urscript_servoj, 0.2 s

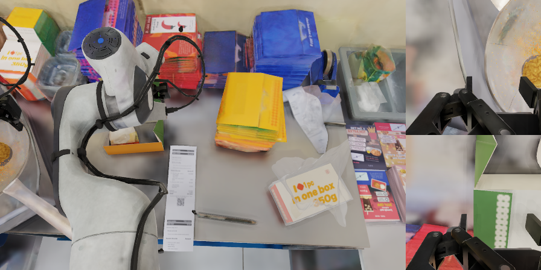R joints -84 -79 102 -88 73 115 5, 557 172 83, 26 -5 -97, -10 99 -7, 76. L joints -29 4 55 -132 -5 122 14, 413 504 156, -18 -11 -98, -25 97 -6, 62. Camera 152 3 753, 41 1 -91, 4 -100 1
servoj([-1.4613, -1.3832, 1.7740, -1.5372, 1.2783, 2.0134, 0.0814]) # right
rq_move(36) # right
servoj([-0.5061, 0.0741, 0.9633, -2.3012, -0.0796, 2.1345, 0.2460]) # left
rq_move(77) # left

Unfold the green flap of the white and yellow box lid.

servoj([-1.4648, -1.3921, 1.7727, -1.5307, 1.2716, 2.0147, 0.0880]) # right
rq_move(37) # right
servoj([-0.4619, 0.1855, 0.9639, -2.2275, -0.0041, 2.0961, 0.4708]) # left
rq_move(63) # left
